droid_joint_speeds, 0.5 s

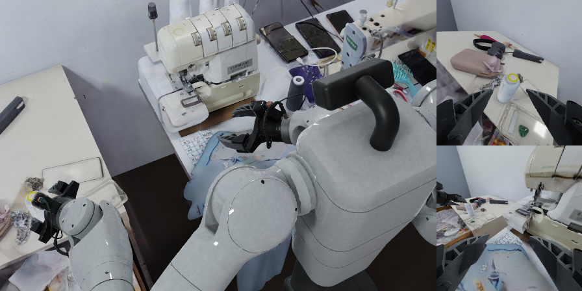R joints -109 -79 64 -129 -5 39 15, 361 54 121, 69 61 -40, 66 -75 0, 78. L joints 131 -31 -108 -106 -93 2 33, 391 529 47, 73 36 -59, 59 -76 27, 66. Camera -357 428 1178, 52 -25 -81, -43 -90 0

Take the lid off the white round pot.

[0.00, 0.00, 0.00, 0.00, 0.00, 0.00, 0.00, 0.00, -0.01, 0.38, 0.24, -0.09, -0.93, -0.33, 0.68, 0.15]
